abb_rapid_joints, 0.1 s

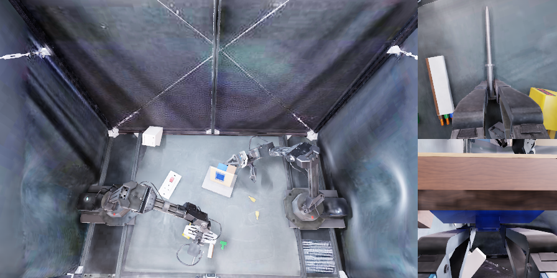R joints -53 28 33 103 85 117, 182 -57 135, -42 91 3, 0 -3 100, 30. L joints -11 30 7 -31 60 112, -176 62 13, -43 13 -90, 29 96 0, 7. Camera -219 18 1251, 44 0 -90, 2 -100 1
T_ROB_R: MoveAbsJ [-52.9,28.2,32.5,102.8,85.3,117.3], vmax, fine, tool0;
T_ROB_R: g_MoveTo 29.8;
T_ROB_L: MoveAbsJ [-11.0,29.8,6.5,-30.8,59.5,111.5], vmax, fine, tool0;
T_ROB_L: g_MoveTo 6.8;

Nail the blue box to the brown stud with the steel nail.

T_ROB_R: g_MoveTo 0.0;
T_ROB_L: MoveAbsJ [-11.0,29.3,6.4,-30.6,60.0,111.3], vmax, fine, tool0;
T_ROB_L: g_MoveTo 0.0;
